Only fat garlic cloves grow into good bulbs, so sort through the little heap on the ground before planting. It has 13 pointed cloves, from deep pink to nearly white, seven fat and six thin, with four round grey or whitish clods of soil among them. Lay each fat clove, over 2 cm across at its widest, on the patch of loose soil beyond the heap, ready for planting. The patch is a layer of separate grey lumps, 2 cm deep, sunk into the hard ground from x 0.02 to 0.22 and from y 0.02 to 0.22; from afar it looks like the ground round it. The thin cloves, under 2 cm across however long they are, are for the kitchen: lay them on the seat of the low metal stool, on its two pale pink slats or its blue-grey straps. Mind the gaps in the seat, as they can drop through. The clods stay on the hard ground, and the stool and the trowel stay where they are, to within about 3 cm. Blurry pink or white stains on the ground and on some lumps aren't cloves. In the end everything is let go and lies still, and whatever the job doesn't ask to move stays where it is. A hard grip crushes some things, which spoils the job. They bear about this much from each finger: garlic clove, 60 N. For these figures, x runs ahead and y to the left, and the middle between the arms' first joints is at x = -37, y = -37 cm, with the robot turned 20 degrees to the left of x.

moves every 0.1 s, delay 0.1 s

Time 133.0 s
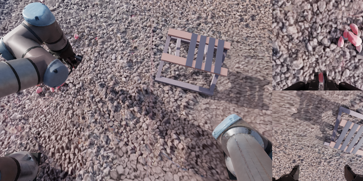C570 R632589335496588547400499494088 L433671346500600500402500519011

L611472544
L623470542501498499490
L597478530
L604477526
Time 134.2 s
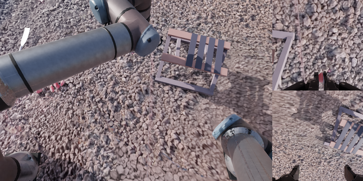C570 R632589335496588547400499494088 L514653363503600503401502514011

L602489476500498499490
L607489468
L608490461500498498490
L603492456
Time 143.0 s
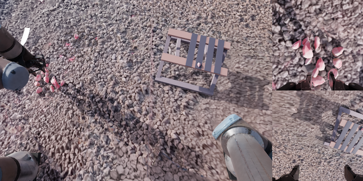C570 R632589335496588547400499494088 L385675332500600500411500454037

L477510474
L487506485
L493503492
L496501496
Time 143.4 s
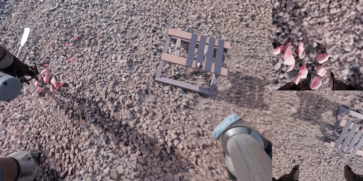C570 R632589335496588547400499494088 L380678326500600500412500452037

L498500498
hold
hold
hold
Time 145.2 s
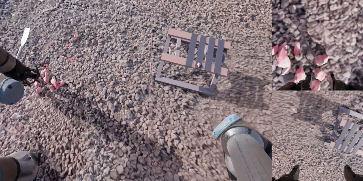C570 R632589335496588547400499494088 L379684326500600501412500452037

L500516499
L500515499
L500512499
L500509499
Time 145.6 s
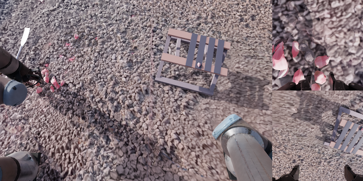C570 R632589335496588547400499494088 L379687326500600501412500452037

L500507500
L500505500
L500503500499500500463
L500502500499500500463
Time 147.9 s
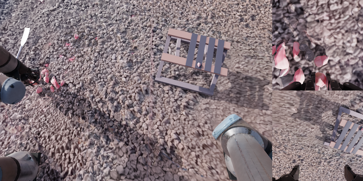C570 R632589335496588547400499494088 L379683325500600499412499452023

L501477501
L501482501
L501488501
L501492500
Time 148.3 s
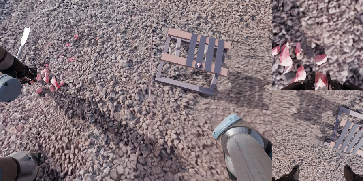C570 R632589335496588547400499494088 L379678325500600499412499452023

L500496500
L500497500
L501498500
hold
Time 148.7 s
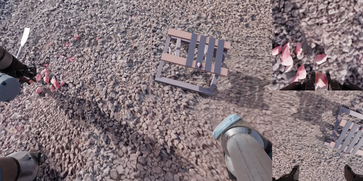C570 R632589335496588547400499494088 L379677325500600499412500452023

hold
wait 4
L502500505500501500490
L508497516500504500490
L518494534500509500490
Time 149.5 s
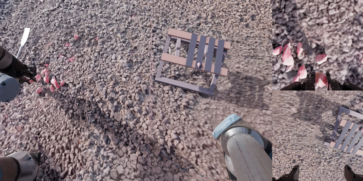C570 R632589335496588547400499494088 L380677327500600500412500453023

L530491555500515500490
L543490575500521500490
L555491593500527500490
L567494605500531500490
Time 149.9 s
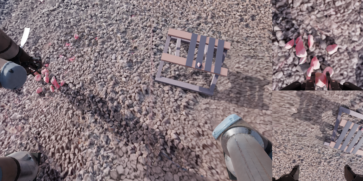C570 R632589335496588547400499494088 L388674340500600500407500464023

L576499612500534500490
L560501587500527500490
L564507587500527500490
L567512585500528500490
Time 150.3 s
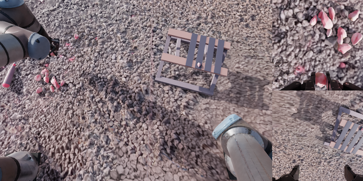C570 R632589335496588547400499494088 L405674367500600500400500492022

L572517587500529500490
L574521584500530500490
L569523575500528501490
L559523561500524501490
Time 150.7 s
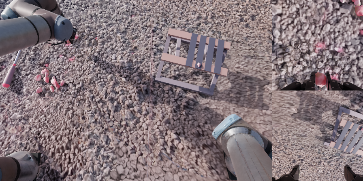C570 R632589335496588547400499494088 L420677386500600500401500513022

L544519544500518501490
L529514528500511500490
L516509516500506500490
L508505508500503500490
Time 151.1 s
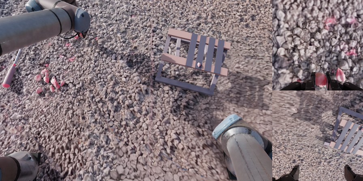C570 R632589335496588547400499494088 L430681396500600500404500526022

L504503504
L502502501
L501502500
hold
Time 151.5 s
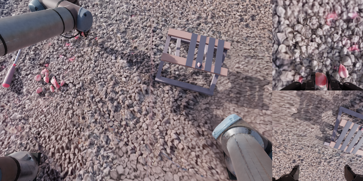C570 R632589335496588547400499494088 L431682397500600500404500528022

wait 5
L499505500
L499510500
L499515500
L499518500
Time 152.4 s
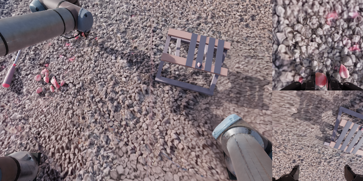C570 R632589335496588547400499494088 L432683397500600500404500528022

L499515500
L499513500
L499510500
L499508500
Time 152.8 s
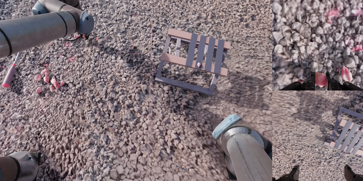C570 R632589335496588547400499494088 L432686397500600500404500528022

L499506500
L499504500500500500514
L499503500500500500511
L499500500500500500511
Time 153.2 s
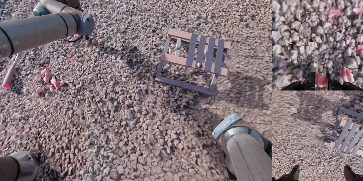C570 R632589335496588547400499494088 L432688397500600500404500528022

L499498500500500500511
L499493500500500500510
L500489500
L500484500
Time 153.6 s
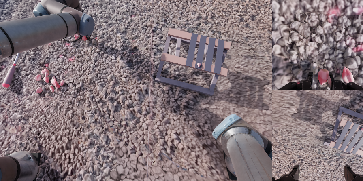C570 R632589335496588547400499494088 L431688397500600500404500528033

L500480501
L501478501
L500478501
L501480501500500500505
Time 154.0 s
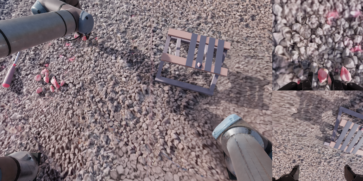C570 R632589335496588547400499494088 L431684397500600500404500528033

L501483501500500500505
L501487501500500500505
L501491501500500500505
L501493501
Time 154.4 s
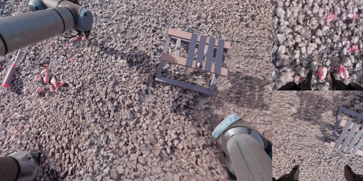C570 R632589335496588547400499494088 L431681397500600499404500528038

L500495501
L500496501
L500497501
hold
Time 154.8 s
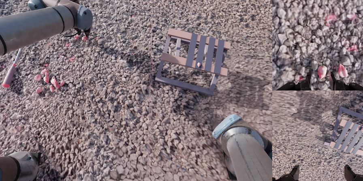C570 R632589335496588547400499494088 L431680397500600500404500528038

hold
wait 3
L497500497500501500500
L490497488500504500500
L479492473500508500500
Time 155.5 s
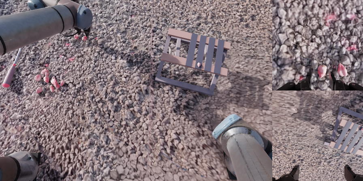C570 R632589335496588547400499494088 L431679397500600500404500528038

L465487455500513500500
L451483436500519500500
L439483418500523500500
L430485401500527500500
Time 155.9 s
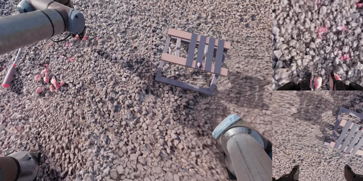C570 R632589335496588547400499494088 L422676385500600500408500540038

L423490388500530500500
L440494410500523500500
L438500404500524500500
L438506399500524500500
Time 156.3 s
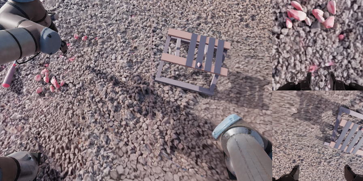C570 R632589335496588547400499494088 L404673358500600500421500561038

L435511391500526500500
L449511413500520500500
L451514414500520500500
L456517420500518500500
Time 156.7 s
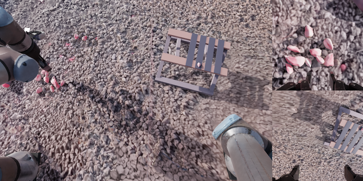C570 R632589335496588547400499494088 L393675338500600500432500573038

L460517427500517500500
L468515441500513500500
L478511459499509500500
L487508475499505500500
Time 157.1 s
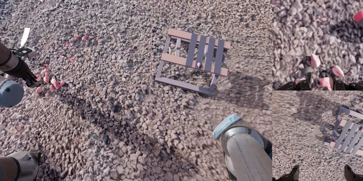C570 R632589335496588547400499494088 L384678322500600500442500582038

L493505487499503500500
L497503493
L499502496
L499501498
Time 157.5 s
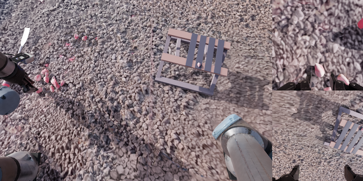C570 R632589335496588547400499494088 L382679319500600500444500583038

hold
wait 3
L500503500
L500506500
L499509500
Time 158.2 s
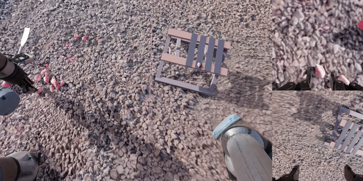C570 R632589335496588547400499494088 L382680318500600500445501583038

L499511500
L499514500
L499516500
L500519500
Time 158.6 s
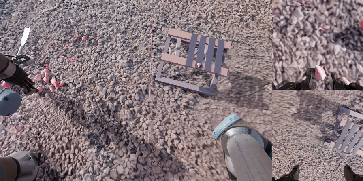C570 R632589335496588547400499494088 L382682318500600500444501583038

L500520500
L500518500
L500516501
L500512501
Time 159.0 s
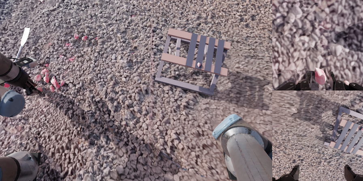C570 R632589335496588547400499494088 L382687318500600500444501583038

L500509501
L500506500
L500505500
L500503500500500501462
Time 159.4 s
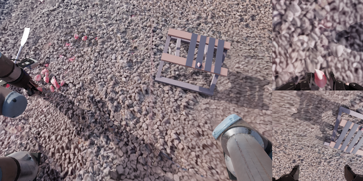C570 R632589335496588547400499494088 L382689318500600500444501583038

L500502500500500501462
L500501501501500500462
hold
L501500501501500500473
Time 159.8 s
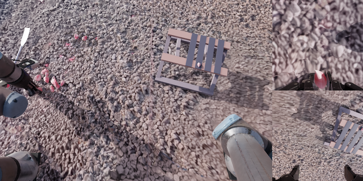C570 R632589335496588547400499494088 L382689318500600500444500583023

L500500500500500500478
L500500500500500500478
L500500500500500500478
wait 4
L500497500
L500494500
L500489500
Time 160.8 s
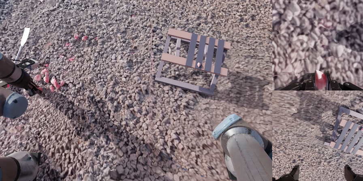C570 R632589335496588547400499494088 L382689318500600500444500583023

L500485501
L501482501
L501481501
L501480501
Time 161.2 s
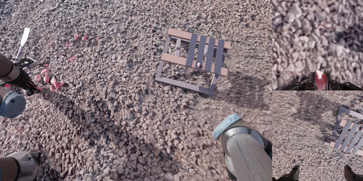C570 R632589335496588547400499494088 L382686318500600500444500583023

L501480501
L501479501
L500479501
L500484501
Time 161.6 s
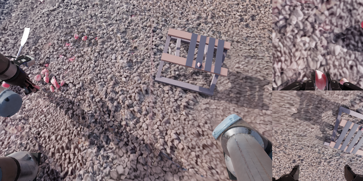C570 R632589335496588547400499494088 L382681318500600500444500583023

L500489501
L500493501
L500496501
L500497501
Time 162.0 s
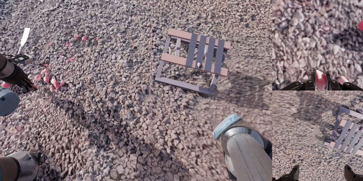C570 R632589335496588547400499494088 L382679318500600500444500583023

L500498501
hold
hold
hold
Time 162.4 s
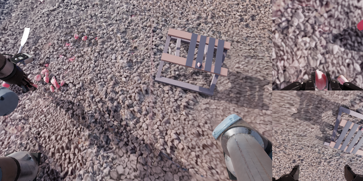C570 R632589335496588547400499494088 L382678318500600500444500583023

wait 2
L503500505
L508496519
L517492540500499500490
L526489564500498500490
L535488588499497500490
L543491607499496500490
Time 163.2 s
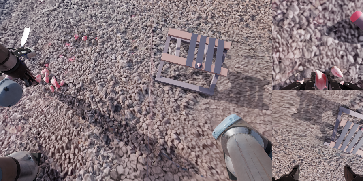C570 R632589335496588547400499494088 L386676329500600501444500583023

L548496621499495500490
L538499596500496500490
L539506599500496500490
L539512599500496500490
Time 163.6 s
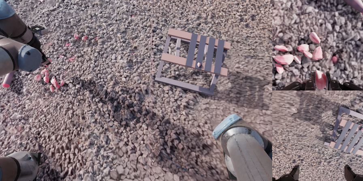C570 R632589335496588547400499494088 L396675356500600500441500581023

L539518602500496500490
L538522598500496500490
L533523585500497500490
L525520564
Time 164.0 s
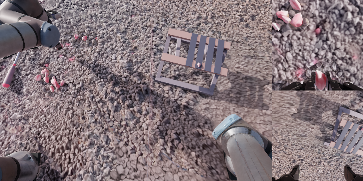C570 R632589335496588547400499494088 L405678380500600500439500579023

L516515541
L509510523
L504506512
L502504505
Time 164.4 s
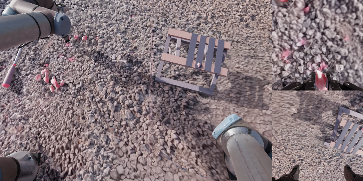C570 R632589335496588547400499494088 L409682390501600501438500578023

L501502502
hold
hold
hold
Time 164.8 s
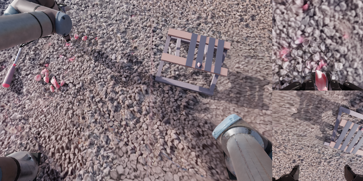C570 R632589335496588547400499494088 L409682390500600500438500578023

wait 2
L499505499
L499510499
L499515499
L500518500
L500515500
L500513500
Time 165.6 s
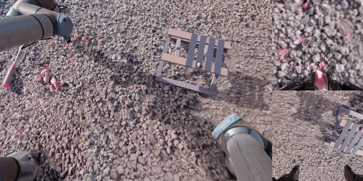C570 R632589335496588547400499494088 L409685390500600500438500578023

L500510500
L500508500
L500506500
L500504500499500500514
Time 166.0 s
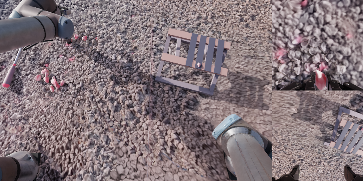C570 R632589335496588547400499494088 L409688390500600500438500578023

L500503500499500500511
L500501500500500500511
L500498500500500500511
L500493500500500500510
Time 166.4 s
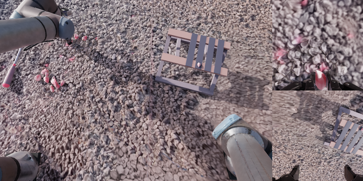C570 R632589335496588547400499494088 L409688390500600500438500578035

L500488500
L500483500
L500479501
L500478501
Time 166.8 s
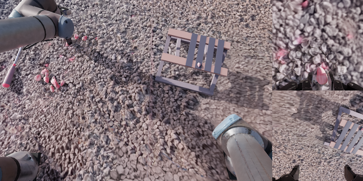C570 R632589335496588547400499494088 L409686390500600499438501578033

L500477501
L500480501501500500507
L500483501501500500507
L500488501501500500507
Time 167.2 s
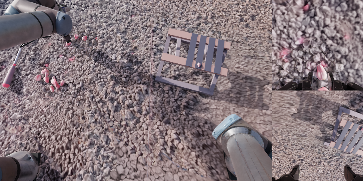C570 R632589335496588547400499494088 L409682390500600499438501578033

L500492501501500500507
L500494501
L500496501
L500497501
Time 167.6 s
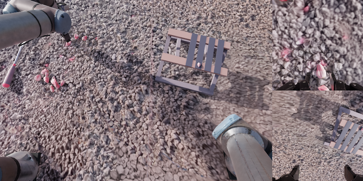C570 R632589335496588547400499494088 L409680390500600500438500578040

L500498500
hold
hold
hold
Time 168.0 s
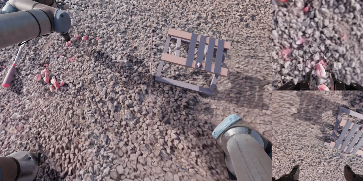C570 R632589335496588547400499494088 L409679390500600500438500578040

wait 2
L496500494
L486496479499499500500
L471491457499498500500
L455488431500496500500
L441488406500495500500
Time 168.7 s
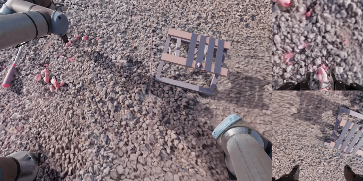C570 R632589335496588547400499494088 L405678384500600500437500577040

L432491386500494500500
L446494407500495500500
L445499401500495500500
L449504402500496500500
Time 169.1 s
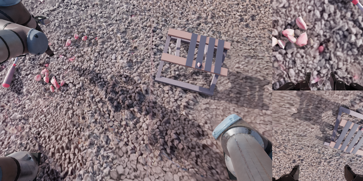C570 R632589335496588547400499494088 L389676356500600500433500574040

L452507404500496500500
L461508420500497500500
L473507444
L484505467
